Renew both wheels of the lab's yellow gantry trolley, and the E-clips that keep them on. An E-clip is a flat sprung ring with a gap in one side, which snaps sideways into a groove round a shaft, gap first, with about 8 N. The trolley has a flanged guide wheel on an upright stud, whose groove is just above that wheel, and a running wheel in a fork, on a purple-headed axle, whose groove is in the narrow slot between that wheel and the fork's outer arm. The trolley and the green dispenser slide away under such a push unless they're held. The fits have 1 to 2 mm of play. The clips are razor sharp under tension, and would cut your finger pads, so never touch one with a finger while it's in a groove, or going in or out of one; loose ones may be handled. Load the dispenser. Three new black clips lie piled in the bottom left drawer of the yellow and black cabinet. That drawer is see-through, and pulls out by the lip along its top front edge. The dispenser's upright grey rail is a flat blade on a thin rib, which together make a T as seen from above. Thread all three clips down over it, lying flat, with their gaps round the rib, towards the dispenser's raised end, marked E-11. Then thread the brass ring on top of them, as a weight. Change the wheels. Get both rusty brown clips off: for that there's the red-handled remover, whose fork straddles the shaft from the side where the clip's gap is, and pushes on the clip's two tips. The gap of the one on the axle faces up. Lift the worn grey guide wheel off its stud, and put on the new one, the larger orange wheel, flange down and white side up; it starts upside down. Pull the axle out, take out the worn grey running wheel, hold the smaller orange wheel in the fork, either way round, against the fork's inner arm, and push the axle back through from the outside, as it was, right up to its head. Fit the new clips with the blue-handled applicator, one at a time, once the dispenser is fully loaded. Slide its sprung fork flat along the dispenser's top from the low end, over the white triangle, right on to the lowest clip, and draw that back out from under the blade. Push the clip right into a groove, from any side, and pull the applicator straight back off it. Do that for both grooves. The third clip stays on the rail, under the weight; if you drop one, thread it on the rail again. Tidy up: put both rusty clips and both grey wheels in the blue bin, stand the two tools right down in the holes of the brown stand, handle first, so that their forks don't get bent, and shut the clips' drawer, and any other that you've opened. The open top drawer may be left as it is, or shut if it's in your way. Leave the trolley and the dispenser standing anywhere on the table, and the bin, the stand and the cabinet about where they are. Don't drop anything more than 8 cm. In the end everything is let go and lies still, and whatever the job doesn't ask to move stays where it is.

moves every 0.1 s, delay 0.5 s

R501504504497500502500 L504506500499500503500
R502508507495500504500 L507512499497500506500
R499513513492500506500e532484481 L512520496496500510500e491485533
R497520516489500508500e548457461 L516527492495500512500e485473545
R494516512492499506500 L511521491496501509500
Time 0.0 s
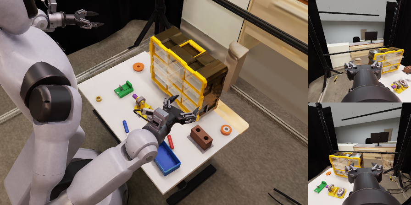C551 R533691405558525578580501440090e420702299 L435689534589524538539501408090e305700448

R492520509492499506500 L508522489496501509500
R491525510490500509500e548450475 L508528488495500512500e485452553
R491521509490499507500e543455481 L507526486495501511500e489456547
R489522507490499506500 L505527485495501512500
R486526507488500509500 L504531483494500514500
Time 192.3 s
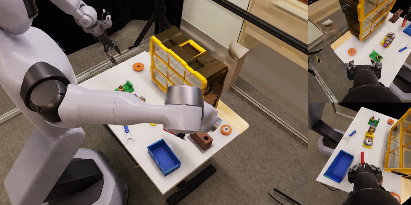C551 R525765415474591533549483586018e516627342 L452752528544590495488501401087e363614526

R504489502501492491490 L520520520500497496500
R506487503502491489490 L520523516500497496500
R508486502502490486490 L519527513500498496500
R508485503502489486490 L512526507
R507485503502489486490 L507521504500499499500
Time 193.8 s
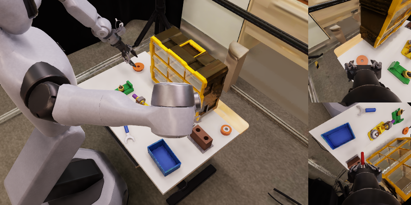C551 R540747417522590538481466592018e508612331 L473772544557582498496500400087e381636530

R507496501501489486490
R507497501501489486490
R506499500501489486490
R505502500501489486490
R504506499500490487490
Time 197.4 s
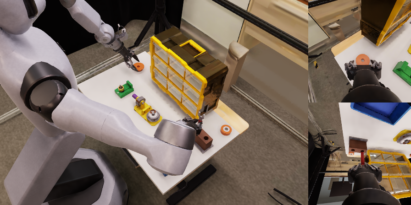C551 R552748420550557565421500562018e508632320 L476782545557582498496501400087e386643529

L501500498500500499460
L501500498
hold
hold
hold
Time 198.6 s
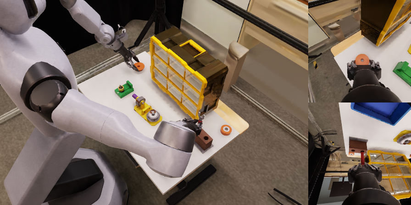C551 R552749420550557565421500561018e508633319 L476782544557582498496500400072e387644529

hold
hold
hold
R500508500
R500515500
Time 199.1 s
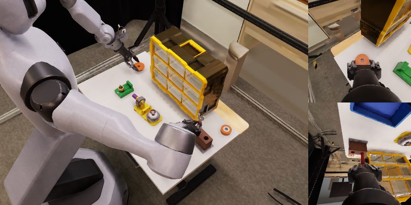C551 R552752420551557564421500562018e509636320 L476782544558582498496500400072e387644529

R500518500
R500515500
R500512500e501513501
R501509500e499512497
R501507499
R500507500
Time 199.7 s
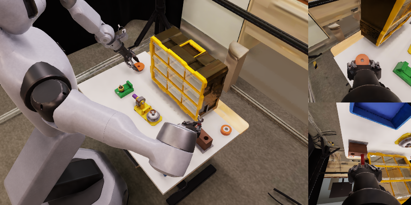C551 R552756420551557565421500562018e510638322 L476782544558582498496500400072e387644529

R500508500
R500508500
R500506500
R500504500
hold
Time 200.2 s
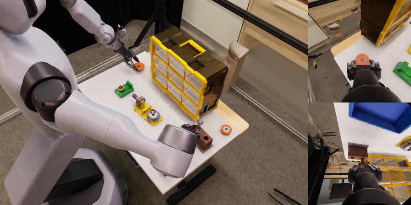C551 R552761420551557565421500562018e511642323 L476782544558582498496500400072e387644529

hold
hold
hold
R500500500501500500519
R500500500501500500519
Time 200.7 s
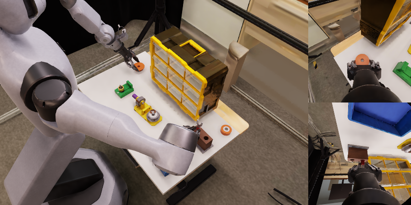C551 R552763420551557565421500561018e511643325 L476782544558582498496500400072e387644529

R500500500500500500516
hold
hold
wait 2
R496494495
R492489490
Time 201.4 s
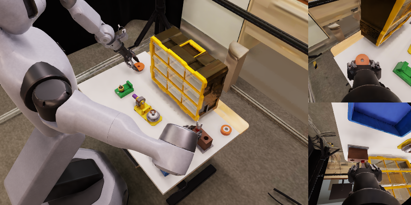C551 R552763420551557565421500562035e511643324 L476782544558582498496500400072e387644529

R485484481
R480479477
R470476480496500504540
R462473486492500507540
R463475506493499507528
R466484518494499506510
R468488521494499506500
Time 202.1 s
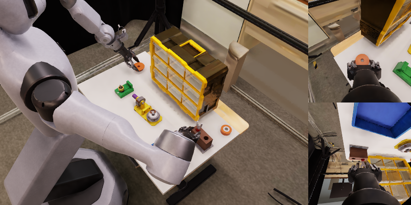C551 R548758414551557565421500562035e507640317 L476782544558582498496500400072e387644529

R469491524493499506500
R471493527493499505500
R471495527494498505500e522494533
R471499525494498506500e521496536
R472501526493499506500
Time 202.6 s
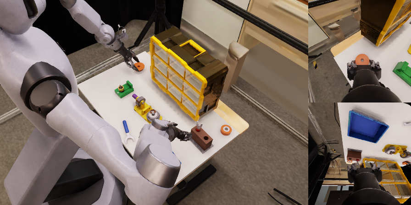C551 R530750412543572554422500562075e500635307 L476782544558582498496500400072e387644529

R473501527493499505500
R474503528494498505500
R475505528493498506500
R478505527493499505500
R480508528493499505500
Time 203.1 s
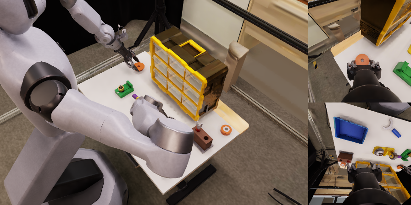C551 R516748424535583543422500562075e510631324 L476782544558582498496500400072e387644529

R480513526493500506500
R484512524494500505500
R491508515496499502500
R496510510497500502500
R496515507496500503500
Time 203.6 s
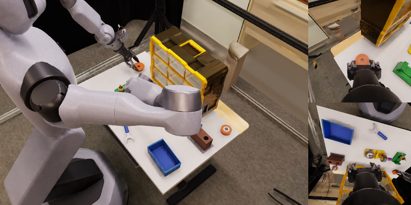C551 R503751438524592532420500561075e517630347 L476782544558582498496500400072e387644529

R497514508496500503500
R497511507497500502500
R498508506498500501500
R499508503
R500508502
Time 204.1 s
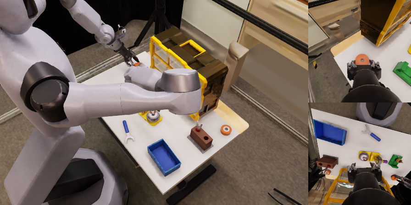C551 R498757445518595524420500560075e519633363 L476782544558582498496500400072e387644529

R500508501
R500508501
R501509500
R500506500
R500503499
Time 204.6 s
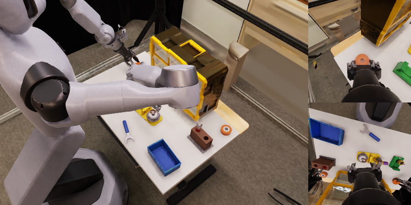C551 R497761447516596521420501560075e519636369 L476782544558582498496500400072e387644529

hold
hold
hold
R501507501
R501513501
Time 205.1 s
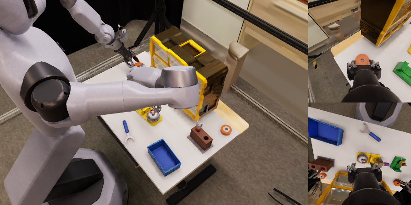C551 R497764448516597520420501560075e519638370 L476782544558582498496500400072e387644529

R501516501
R501516501499500501500
R501510501
R502509500
R501509500
R500510500
R500506501e499498508
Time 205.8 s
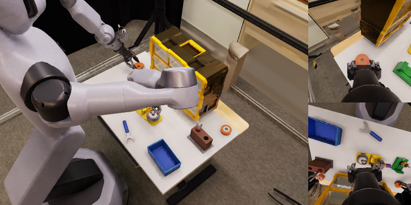C551 R497770449516597520420500560075e518640372 L476782544558582498496500400072e387644529

R500506501e499497508
R503506501
R503507501
R501507500
R500504500500500500460
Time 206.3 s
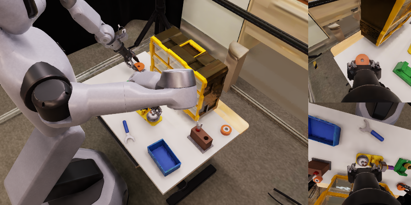C551 R497774449515597520420500560075e518643374 L476782544558582498496500400072e387644529

R500502500500500500460e499497504
R500501500500500500460e499496504
R500500500500500500460
R500500500500500500460
R500500500500500500460
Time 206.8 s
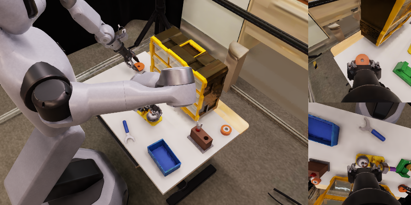C551 R498776449516597520420500560065e518643376 L476782544558582498496500400072e387644529

hold
hold
hold
hold
R500494500
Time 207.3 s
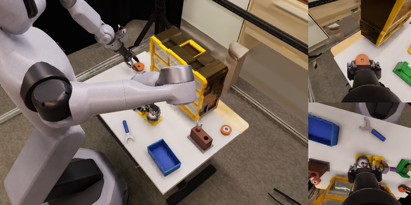C551 R498777449516597520420500560058e518641376 L476782544558582498496500400072e387644529

R500487500
R501475500
R500467501
R502460489
R504457477
R505468469
R504480468
R503485466
R502490481
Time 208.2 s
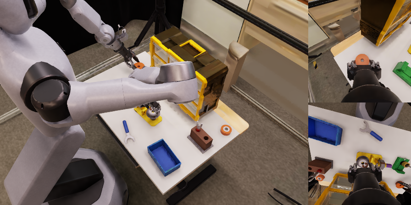C551 R498764447515597520420500560058e518635370 L476782544558582498496500400072e387644529

R502493480
R505493472
R505493464
R502495479
R502497479
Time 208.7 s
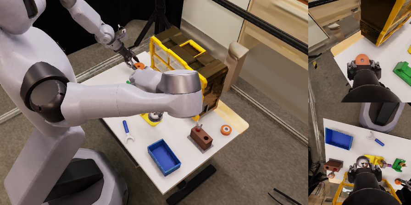C551 R501754432515597520421500561058e517626352 L476782544558582498496500400072e387644529

R505498472
R505500464
R502499478
R503502479e489499476
R505505473e484502468
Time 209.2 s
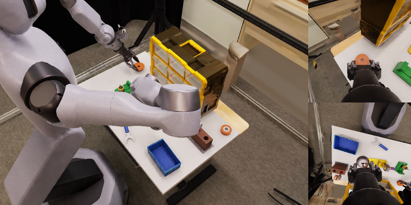C551 R503752419516597520420500560058e514624336 L476782544558582498496500400072e387644529

R505508466
R502505480
R502508487
R503511489
R502514487
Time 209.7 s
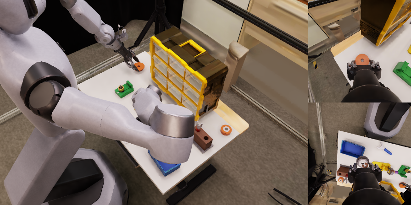C551 R505753404516597520420501560058e508625321 L476782544558582498496500400072e387644529

R502512490
R502509492
R502507495
R501507498
R500508499
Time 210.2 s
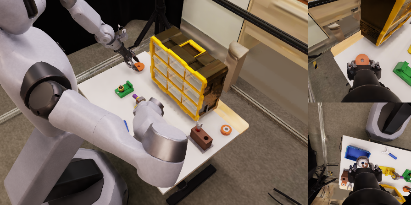C551 R506758396516597520420500560058e503628312 L476782544558582498496500400072e387644529

R501507500
R501507500
R502505501
R501502500
R502500501
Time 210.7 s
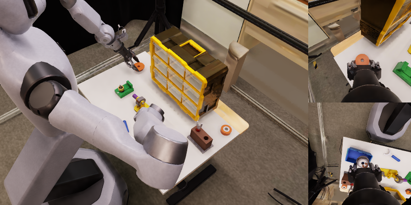C551 R506763394515597520420500560058e503629312 L476782544558582498496500400072e387644529

R501499501
hold
R501499501
R501499501
R501499501
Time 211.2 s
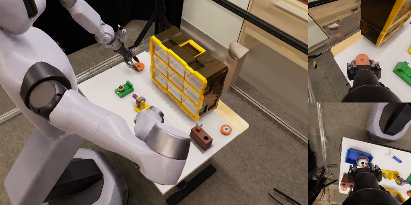C551 R507764394516597520420500560058e505630315 L476782544558582498496500400072e387644529

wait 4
R502507500
R504514500
R504520499
R503522499
R501515498
R501512498
R501512500
R501512500
R501510500
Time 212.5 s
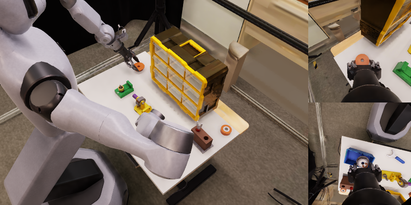C551 R508771394516597520420500560058e508632319 L476782544558582498496500400072e387644529

R501509500
R500508500
R500508500
R500508500
R501506500
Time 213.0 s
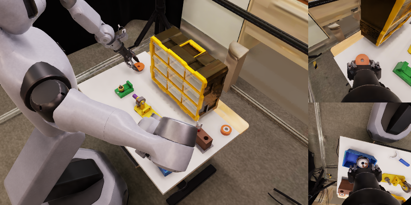C551 R508777394516597520420500560058e510634323 L476782544558582498496500400072e387644529

R501503500
hold
hold
hold
R500500500500500500514 L500491500
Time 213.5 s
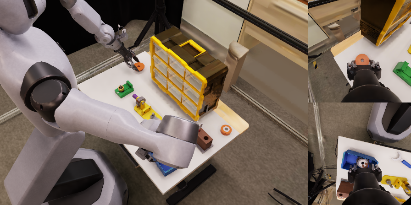C551 R508780393515597520420500560058e512636326 L476782544558582498496500400072e387644529

R500500500500500500511 L500482500
R500491500500500500508 L501472500496500500490
R500481500 L501469498493499500490
R500467500 L502467491488498499490
R499458500 L502468481483498498490
R497460505506503506506 L503470475482498498490
